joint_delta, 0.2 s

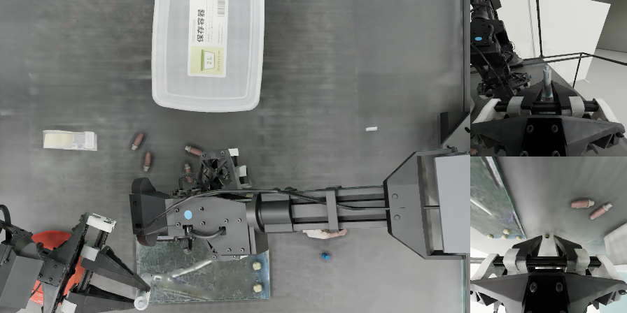R joints 5 39 -7 0 84 -1, -38 -71 19, 4 -43 -90, 99 10 -1, 23. L joints -21 17 60 0 -77 1, -152 78 138, -36 -93 -1, -93 36 -1, 15. Camera 16 12 859, 1 -8 -100, 0 -100 8

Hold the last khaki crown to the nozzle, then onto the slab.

R501505500500501499501 L500500500500500500485
